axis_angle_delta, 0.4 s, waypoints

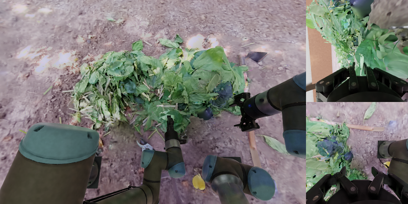R 269 -341 502, 0 0 -100, -100 0 0, 88. L 299 -75 285, 85 1 -53, -53 1 -85, 30. Camera 141 23 1041, 34 0 -94, 0 -100 0

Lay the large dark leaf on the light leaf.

right position: 0.0 0.1 -0.1; rotation: 0.21 -0.42 0.88 0.3; gripper: 8.7
left position: -3.0 0.0 2.0; rotation: -0.97 0.11 0.20 0.6; gripper: 3.0
